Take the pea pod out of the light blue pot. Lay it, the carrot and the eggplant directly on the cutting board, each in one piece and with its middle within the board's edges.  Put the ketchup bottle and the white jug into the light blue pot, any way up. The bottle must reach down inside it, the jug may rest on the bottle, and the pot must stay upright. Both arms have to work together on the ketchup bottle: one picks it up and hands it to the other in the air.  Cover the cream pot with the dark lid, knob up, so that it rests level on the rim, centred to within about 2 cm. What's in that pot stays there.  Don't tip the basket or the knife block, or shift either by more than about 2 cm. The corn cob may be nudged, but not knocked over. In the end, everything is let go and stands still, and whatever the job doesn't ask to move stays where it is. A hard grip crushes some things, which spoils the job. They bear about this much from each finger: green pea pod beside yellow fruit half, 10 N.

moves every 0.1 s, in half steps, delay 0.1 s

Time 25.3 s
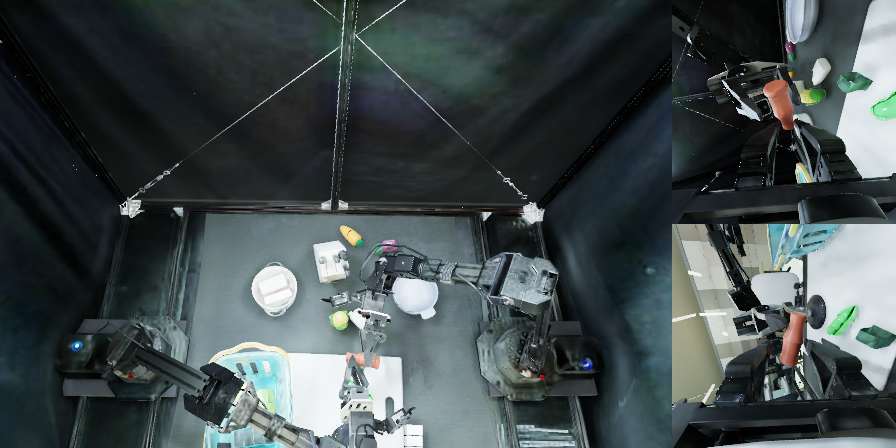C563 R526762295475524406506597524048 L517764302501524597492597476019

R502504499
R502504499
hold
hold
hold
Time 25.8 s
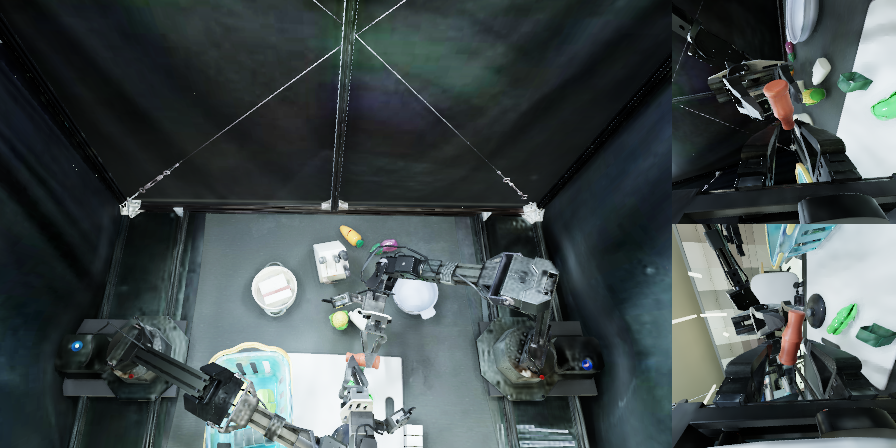C563 R526763295475524406507597523048 L517764303501524597492597476019

hold
R501502502499500498494
R499500503500500500494
R499500503500500500488
R501502502499500498488
R501500502499500498488
R500500500499500498488
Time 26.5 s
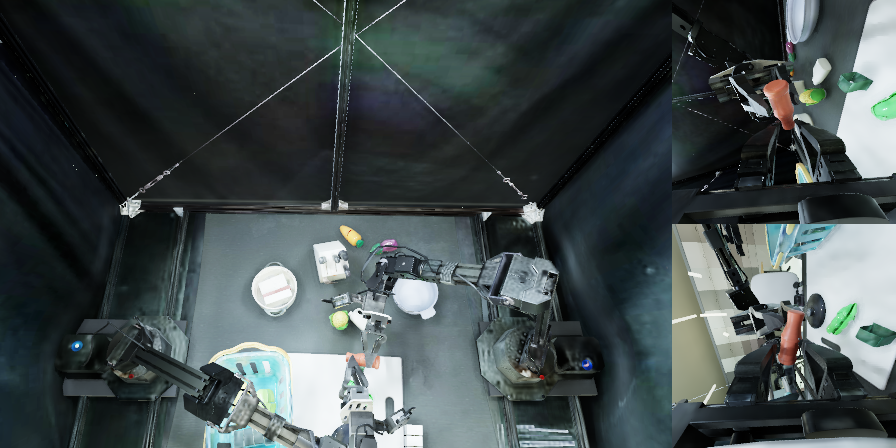C563 R527763295475524406507597523032 L517764302501524597492597476019

R500500500499500498488 L501504502
R500500500500500500488 L501504502
R500500500500500500488 L501504502
R500500500500500500488 L501504502
R500500500500500500494 L501504502
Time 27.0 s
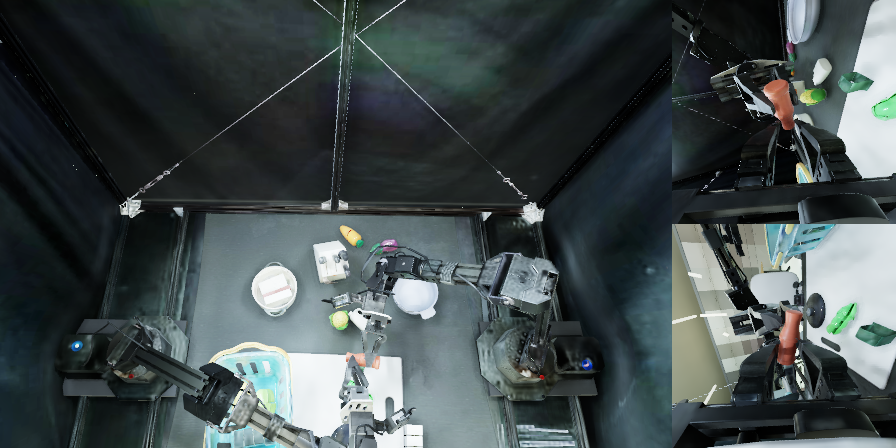C563 R527763295475524406507597523026 L517764302502524597493597477019

R500500500500500500494 L501504502
R500500500500500500494 L501504502
R500500500500500500504
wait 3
L499504498
hold
L500504500
L500504500
L499504498
hold
hold
L500502500500500500520
